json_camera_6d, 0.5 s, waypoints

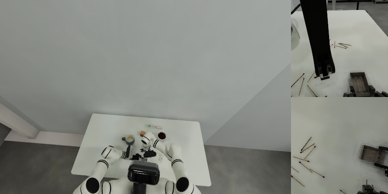R -1 502 1230, -3 61 79, -98 14 -14, 2. L -35 571 1207, 77 44 47, -7 78 -62, 31. Camera 1319, 3 -62 -79
{"right": {"position": [-0.001, 0.502, 1.230], "rotation": [0.200, 0.781, -0.592, -0.979, 0.143, -0.143], "gripper": 0.002}, "left": {"position": [-0.035, 0.571, 1.207], "rotation": [0.639, -0.442, -0.629, -0.072, 0.781, -0.621], "gripper": 0.031}}

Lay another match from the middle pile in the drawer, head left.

{"right": {"position": [-0.006, 0.545, 1.199], "rotation": [0.910, 0.339, -0.237, -0.413, 0.711, -0.569], "gripper": 0.000}, "left": {"position": [-0.035, 0.571, 1.207], "rotation": [0.639, -0.442, -0.630, -0.072, 0.781, -0.621], "gripper": 0.030}}
